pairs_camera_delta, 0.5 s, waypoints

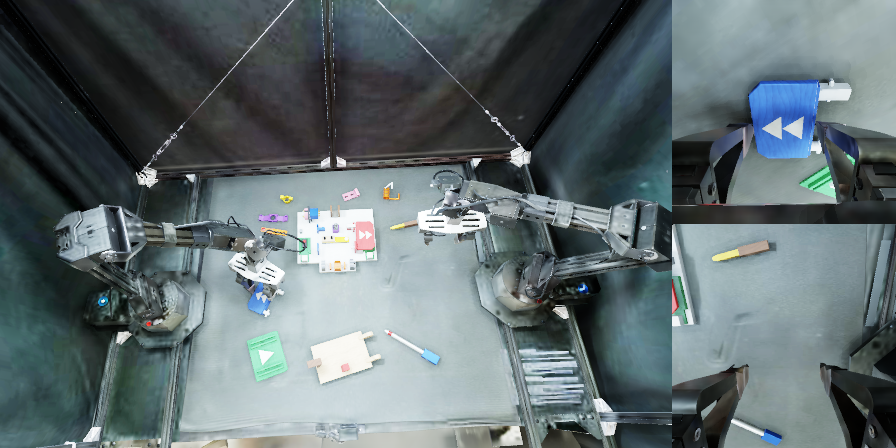R 263 43 955, 2 43 90, 100 -2 -1, 62. L -203 190 1045, 5 69 72, 89 29 -35, 52. Camera 1036, -2 -43 -90

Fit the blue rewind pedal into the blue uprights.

R: position x=+0 y=+0 z=+0 grip=+1 | L: position x=+0 y=-6 z=-12 grip=-6
